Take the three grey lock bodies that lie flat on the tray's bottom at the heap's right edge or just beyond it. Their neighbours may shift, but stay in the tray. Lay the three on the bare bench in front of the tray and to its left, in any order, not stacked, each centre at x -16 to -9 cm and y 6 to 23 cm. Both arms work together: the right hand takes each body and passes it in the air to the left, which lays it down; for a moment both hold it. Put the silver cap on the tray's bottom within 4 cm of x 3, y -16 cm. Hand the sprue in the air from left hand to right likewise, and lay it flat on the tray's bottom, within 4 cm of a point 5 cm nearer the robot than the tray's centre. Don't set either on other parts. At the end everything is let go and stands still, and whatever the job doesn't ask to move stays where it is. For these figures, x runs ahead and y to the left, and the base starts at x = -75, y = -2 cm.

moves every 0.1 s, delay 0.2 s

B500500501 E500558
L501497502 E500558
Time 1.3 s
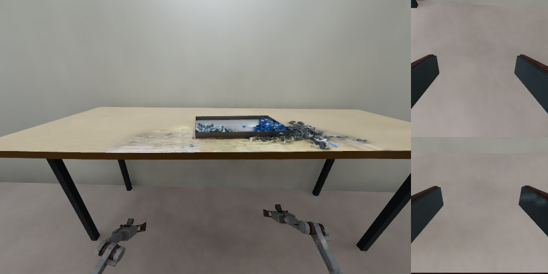C524 R601697401502566575600500498078e602656254 L398707390500567574600500501078e392658242 E500527

L501497502 E500520
L501498502
L501498502
R500495497 L500493498
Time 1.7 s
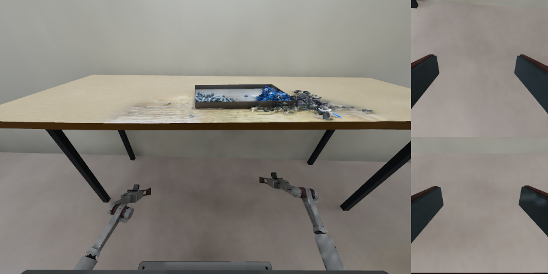C536 R603697403500566575600500500078e608655255 L400707386498567574600500503078e398658238 E500536

R501491493499500500500 L498489495
R501490493 L498488494499500500500
R501489493498500500500 L498488493
R501492495 L499491496
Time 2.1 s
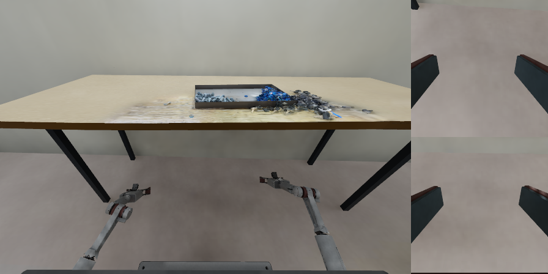C536 R602694401500566575600500501078e608655255 L400703384498567574600499504078e398658237 E500536

R501491496 L499492495
R501490493499500500500 L499489494
R501489493 L499488494499500500500
R501489493499500500500 L498488493
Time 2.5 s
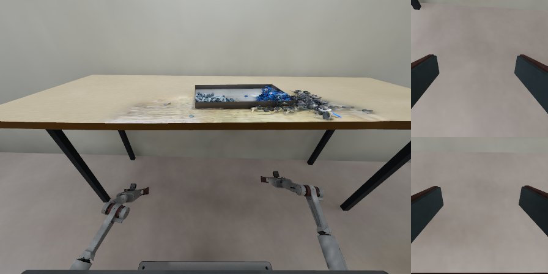C536 R602690398499568573600500501078e609655254 L399699381498568574600499504078e396658235 E500536

R501489492 L498487494
R501489493499500500500 L498488494499501500500
R501490493498500500500 L499488493
R501490495 L499489495
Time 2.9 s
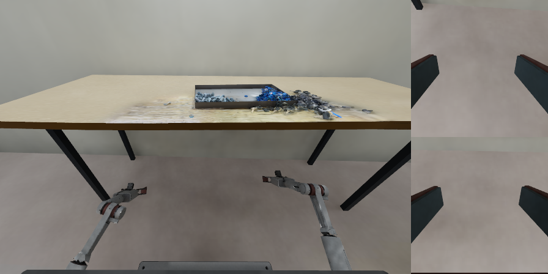C536 R603686395499569572600500501078e610655254 L398694379498569573600499504078e395657234 E500536

R501490495499500500500 L499490494
R501490493 L498488493499500500500
R501488493499500500500 L498488493
R501489493 L498487494
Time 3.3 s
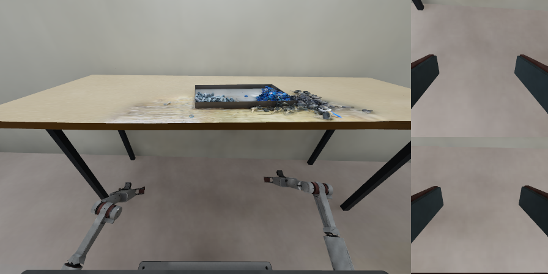C536 R603682392499571570600500501078e610655254 L397690375498569572600500503078e393657233 E500536

R501490493498500500500 L498488494
R501489493 L498489494499500500500
R501487494 L499488493
R501489493499500500500 L499487494
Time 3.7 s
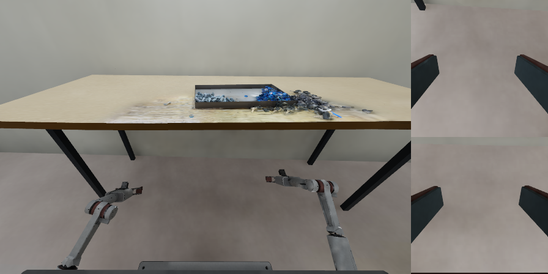C536 R603677388499573568600500502078e611655254 L396685372498571571600500503078e392657232 E500536

R501490493 L498488494499500500500
R501489493499501500500 L498488493
R501487493498501500500 L499486494
R501487493 L498487493
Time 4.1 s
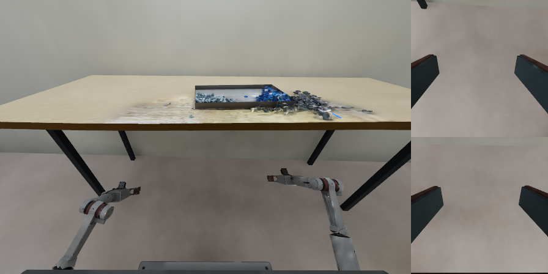C536 R604672385499574567600500501078e612653254 L396680369498572570600500503078e391655231 E500536

R501487493499500500500 L498487492499500500500
R501488492498500500500 L498487492
R501488492 L498486493
R501488492498500500500 L498487493499501500500
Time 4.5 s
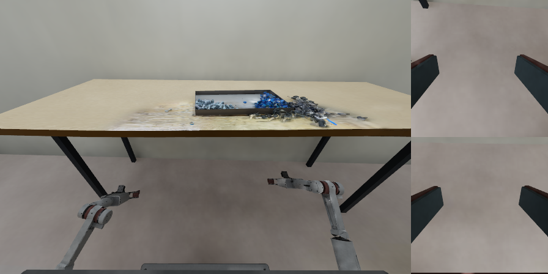C536 R604676382500576565600500500078e610653251 L395684367498572569600500502078e389655229 E500536

R501488492 L498487493
R501487493 L498486493499500500500
R501488492498500500500 L498487492
R501489492 L498486493
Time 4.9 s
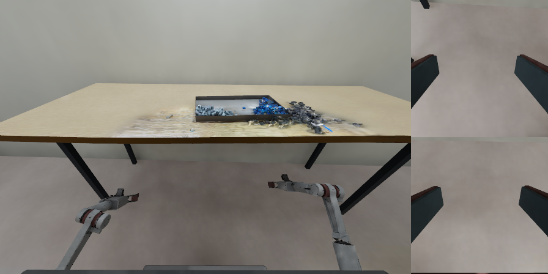C536 R605677377500577564600500500078e612651248 L394684362499573568600500502078e389651224 E500536

R501488493499500500500 L498487493499500500500
R501488492 L498487493
R501488492498500500500 L498486493
R501488492 L498487493499500500500
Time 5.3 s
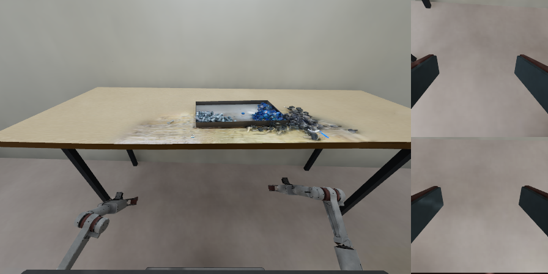C536 R606684376500578562600500499078e612655246 L394691363499574568600500501078e388655224 E500536

R501487493499500500500 L498487493
R501488492498500500500 L498486493
R501488492 L498487492499500500500
R501488493499500500500 L498487493
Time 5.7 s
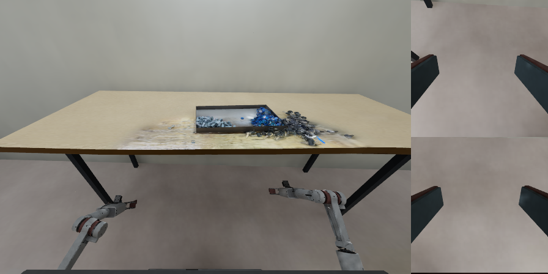C536 R603684371500580560600500500078e610653241 L390691357499574567600500502078e385652218 E500536

R501488492 L498486493499500500500
R501487492498500500500 L498487492
R501488492 L498487493
R501488493499500500500 L498487493499500500500
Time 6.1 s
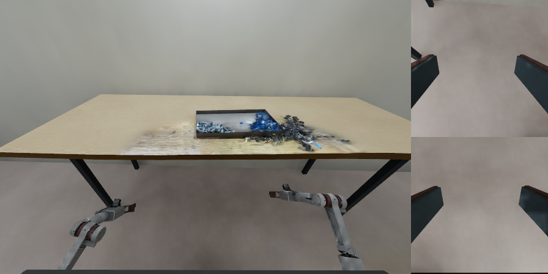C536 R608690369500581559600500499078e613656240 L393697356499575566600500501078e388654218 E500536

R501489492498500500500 L498487493
R501487492 L498486494499500500500
R501487493499500500500 L498487493
R500488492498500500500 L498486493
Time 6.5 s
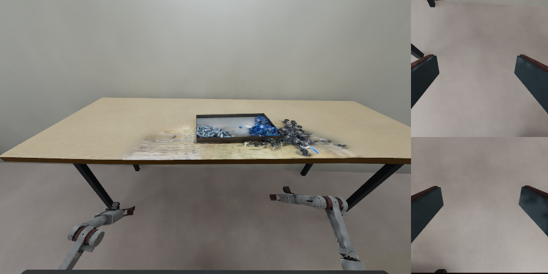C536 R604695361500582557600500500078e610658233 L388701347499576565600500502078e384655208 E500536

R500487492 L499487492499500500500
R501487492498500500500 L499487493
R501488492 L498487493499501500500
R501487493 L498487493
